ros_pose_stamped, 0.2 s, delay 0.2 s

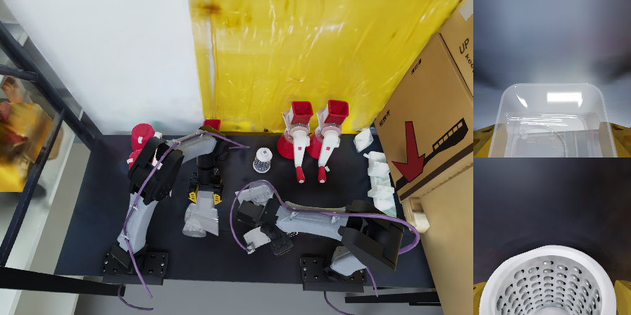R 104 -132 30, 5 -17 -98, 89 46 -3, 80. L 213 103 33, -59 1 -81, -6 -100 3, 59. Camera -104 3 969, 46 0 -89, 3 -100 2
right_pose: {position: {x: 0.1038, y: -0.1316, z: 0.0300}, orientation: {x: 0.517, y: 0.852, z: -0.058, w: 0.065}}
right_gripper: {position: 0.0796}
left_pose: {position: {x: 0.2126, y: 0.1033, z: 0.0334}, orientation: {x: 0.949, y: -0.035, z: -0.312, w: 0.006}}
left_gripper: {position: 0.0592}

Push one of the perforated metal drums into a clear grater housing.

right_pose: {position: {x: 0.1068, y: -0.1340, z: 0.0315}, orientation: {x: 0.517, y: 0.850, z: -0.059, w: 0.081}}
right_gripper: {position: 0.0801}
left_gripper: {position: 0.0198}
